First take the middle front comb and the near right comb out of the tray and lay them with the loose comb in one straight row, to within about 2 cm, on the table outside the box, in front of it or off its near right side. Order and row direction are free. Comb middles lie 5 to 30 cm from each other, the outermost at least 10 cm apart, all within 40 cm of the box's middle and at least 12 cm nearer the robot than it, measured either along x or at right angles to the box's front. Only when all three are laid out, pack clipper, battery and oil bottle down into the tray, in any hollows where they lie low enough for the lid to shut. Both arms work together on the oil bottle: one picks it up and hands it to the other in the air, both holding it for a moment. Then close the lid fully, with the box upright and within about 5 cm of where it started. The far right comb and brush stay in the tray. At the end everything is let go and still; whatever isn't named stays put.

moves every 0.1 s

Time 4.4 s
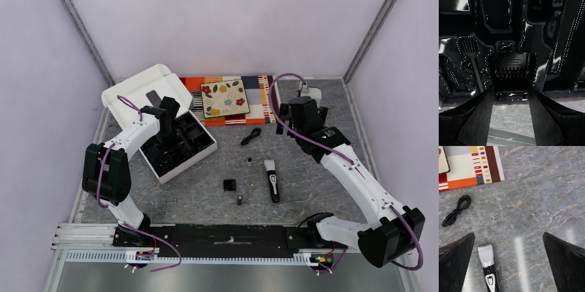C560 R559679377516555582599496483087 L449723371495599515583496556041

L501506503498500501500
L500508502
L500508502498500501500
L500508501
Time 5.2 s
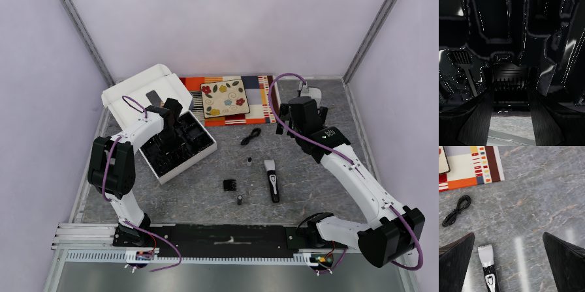C560 R559679377516555582599496483087 L449727371493599509582500557040

L500504502
L500503502
L499502501
L499500501
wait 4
L499501501501501500495
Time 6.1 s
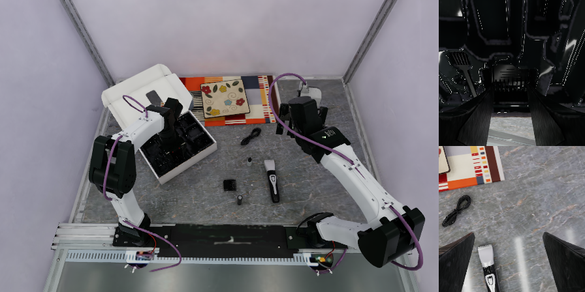C560 R559679377516555582599496483087 L449728371493599508582501557040

L500501501501501500495
L500501501501501500492
L499501501501501500492
L500501501501501500495
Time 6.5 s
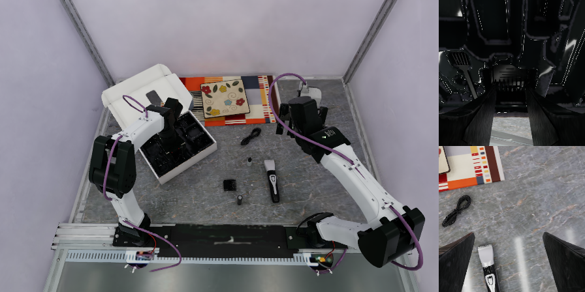C560 R559679377516555582599496483087 L449727371493599508582501557035

L500501501501501500492
L499501501501501500495
L499501501501501500495
L500501501501501500506
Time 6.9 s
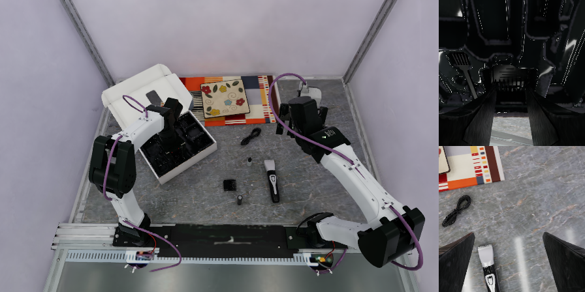C560 R559679377516555582599496483087 L449727371493599508582501557035

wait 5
L500497501502500500500
L500493501504500499500
L500484501507500498500
L500475501510500498500
L502461498509507498500
L504451496506513499500
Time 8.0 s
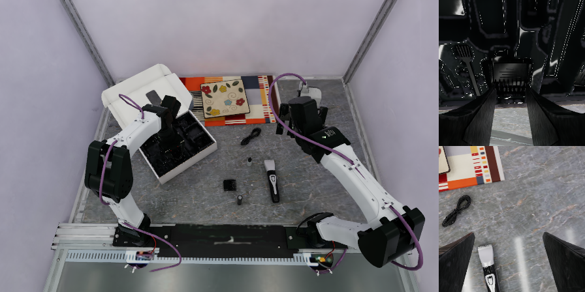C560 R559679377516555582599496483087 L450722372495599515583496555035

L514459484501520501500
L523468474499525501500
L532484460497527502500
L534492455496526502500
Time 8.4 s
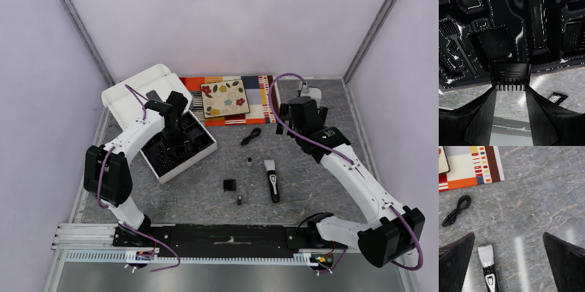C560 R559679377516555582599496483087 L457714369498599517593496536035

L528496462497521501500
L525501461497519502500
L526503461496519502500
L524503463497518502500
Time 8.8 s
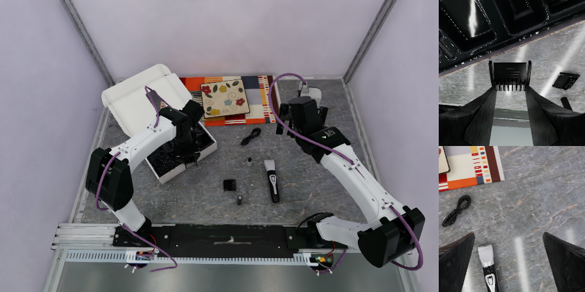C560 R559679377516555582599496483087 L466715361499599515598498520035

L526502463498519501500
L526504463498519502500
L523503466498517501500
L524511468498517501500
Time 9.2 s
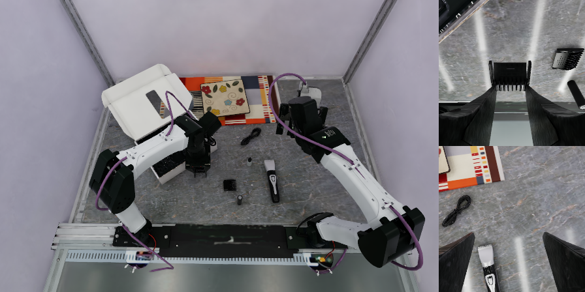C560 R559679377516555582599496483087 L476716350501599513600499499035

L521520471498515501500
L521526472498515502500
L516522479498512501500
L511524487499508501500
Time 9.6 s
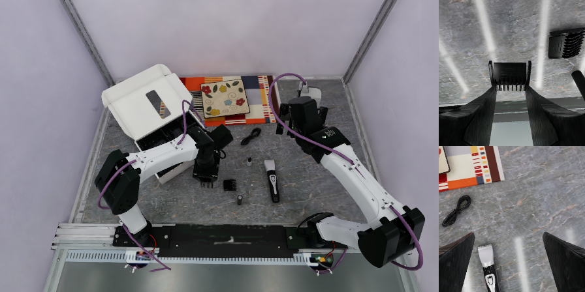C560 R559679377516555582599496483087 L482721344501599512599500487035

L505524492499505500500
L504525493499504500500
L504524492499504500500
L505520493499504500500
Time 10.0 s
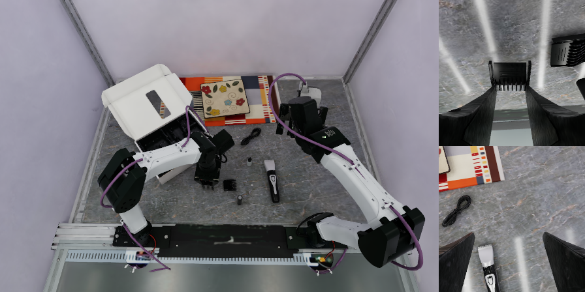C560 R559679377516555582599496483087 L483727343501599512599501485035

L504517493499504500500
L503515493499504500500
L502515492499504500500
L501515492499503501500
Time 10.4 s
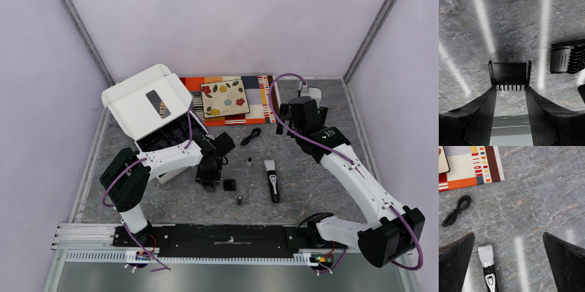C560 R559679377516555582599496483087 L484731343502599512599500484035

L501515492499503501500
L500512493499503501500
L499509493
L499506493
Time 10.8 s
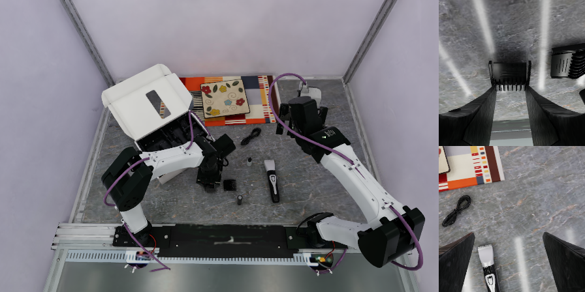C560 R559679377516555582599496483087 L484733343502599512599500484035

L499505493
L498505492498502501500
L498504493
L499503494
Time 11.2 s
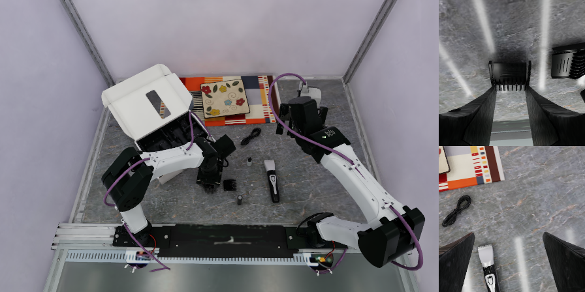C560 R559679377516555582599496483087 L484734343502599512599500483035

L499503494
L499503494
L499503494
L499503495
L499503495
L500502496
L500502497
L500501497
L500501498
L500501498
L500501498
L500501498
L500501498
L500501498
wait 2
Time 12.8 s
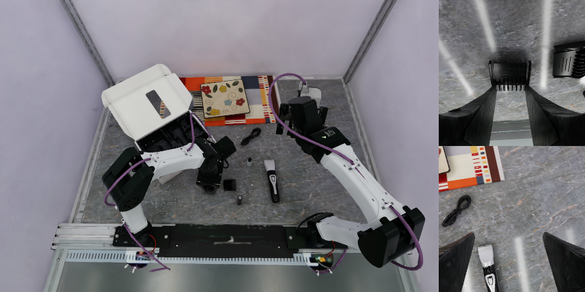C560 R559679377516555582599496483087 L484734342502599512598500482035

hold
hold
L499498499501500500514
L499495500501500499505
L499486500504500496500
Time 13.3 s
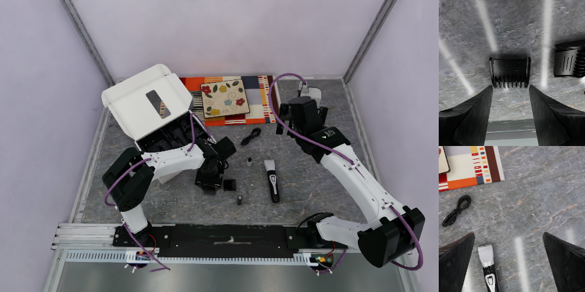C560 R559679377516555582599496483087 L484735341501599511598501482043

L501475501506500493495
L500461509505506494500
L501448517504513496500
L499445528502520500500
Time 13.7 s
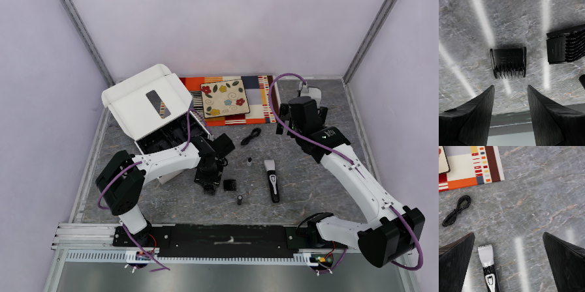C560 R559679377516555582599496483087 L485726343506599514597498474040

L495445536501524503500
L487462541500524505500
L481479541498525507500
L481490531497521506500
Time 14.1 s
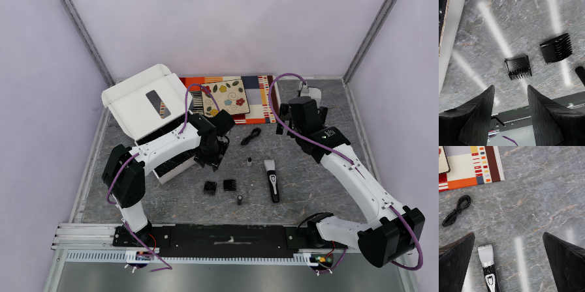C560 R559679377516555582599496483087 L485716356507599514589500455040

L484493533499521504500
L488493538501521501500
L491493540502520499500
L491495545502520499500
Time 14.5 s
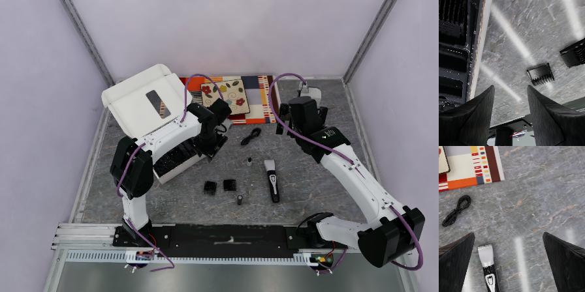C560 R559679377516555582599496483087 L482717366507599512579502439040

L491496546502521499500
L492495544502520498500
L492495541502518498500
L492494534502516498500
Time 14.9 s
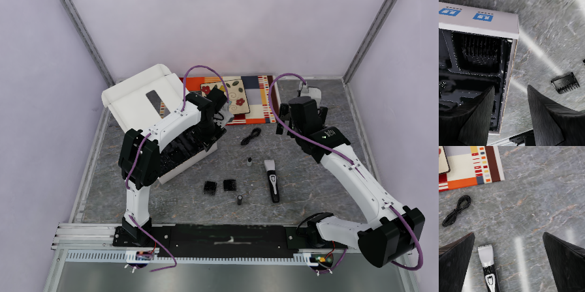C560 R559679377516555582599496483087 L480718378509599512568503427040

L494493530502514498500
L495493525501512498500
L495492519501509498500
L497495514500505499500
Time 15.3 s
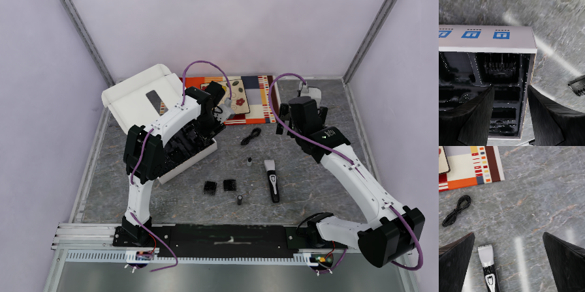C560 R559679377516555582599496483087 L479718385511599512558503418040

L498497510
L500499510
L499500510
L499498509
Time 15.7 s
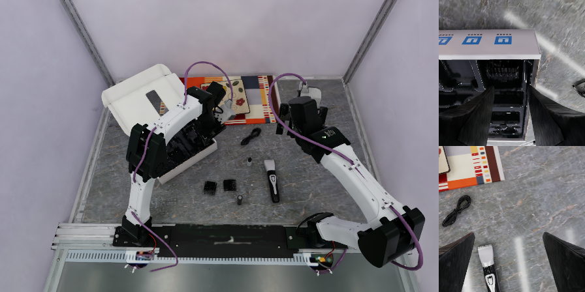C560 R559679377516555582599496483087 L480721386510599510556503417040

L500497510500499498500
L500497511
L500495511501498498500
L498495508
